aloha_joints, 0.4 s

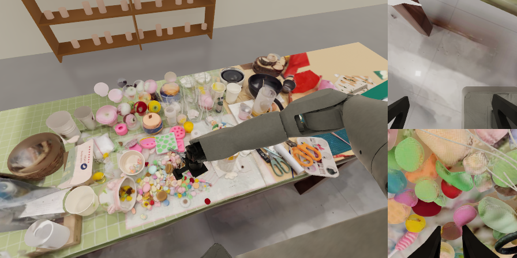R joints -44 -52 90 89 -9 -44 38, 450 -256 14, 1 1 -100, 99 -17 1, 22. L joints -26 50 -21 -108 65 30 -32, 327 330 21, 43 0 -90, 0 -100 0, 89. Torso joints -66. Base. Head -40 54. Camera 182 5 861, 44 -40 -80, -65 -76 2
[-0.463, 0.870, -0.371, -1.889, 1.127, 0.525, -0.559, 0.99, -0.773, -0.902, 1.562, 1.554, -0.156, -0.764, 0.665, 0.25, -0.066, 0.000, 0.000, 0.000, -0.696, 0.936]

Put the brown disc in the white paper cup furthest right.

[-0.463, 0.870, -0.371, -1.889, 1.127, 0.525, -0.559, 0.99, -0.781, -0.925, 1.568, 1.598, -0.157, -0.773, 0.676, 0.19, -0.066, 0.000, 0.000, 0.000, -0.696, 0.935]
